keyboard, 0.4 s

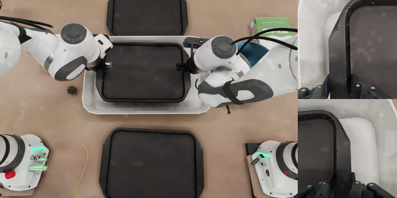R 174 802 376, -9 96 26, 100 10 -1, 34. L -222 798 374, -3 99 14, 100 3 0, 39. Camera 860, 0 96 28, 100 0 0

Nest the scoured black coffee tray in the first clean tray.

R> r38 w31 x34 L> d1 r38 w30 x39
